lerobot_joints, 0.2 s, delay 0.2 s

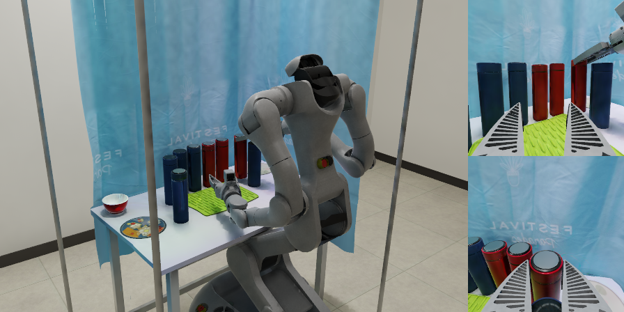R joints -89 -15 8 -145 21 -58 0, 564 -221 229, 91 16 -38, 17 -99 -1, 61. L joints 107 -4 7 -102 8 -25 -20, 448 7 124, 89 -46 0, -46 -89 -1, 86. Camera -1006 1162 897, 72 -61 -34, -65 -76 0
{"right_j1.pos": -88.6, "right_j2.pos": -15.2, "right_j3.pos": 7.9, "right_j4.pos": -145.1, "right_j5.pos": 21.4, "right_j6.pos": -58.1, "right_j7.pos": -0.2, "right_grip.pos": 50, "left_j1.pos": 107.0, "left_j2.pos": -3.8, "left_j3.pos": 7.4, "left_j4.pos": -101.8, "left_j5.pos": 8.4, "left_j6.pos": -24.6, "left_j7.pos": -19.9, "left_grip.pos": 72}

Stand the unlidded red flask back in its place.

{"right_j1.pos": -88.6, "right_j2.pos": -15.2, "right_j3.pos": 7.9, "right_j4.pos": -145.1, "right_j5.pos": 21.4, "right_j6.pos": -58.0, "right_j7.pos": -0.3, "right_grip.pos": 16, "left_j1.pos": 105.1, "left_j2.pos": 4.2, "left_j3.pos": 12.7, "left_j4.pos": -102.6, "left_j5.pos": 4.2, "left_j6.pos": -23.8, "left_j7.pos": -13.3, "left_grip.pos": 72}
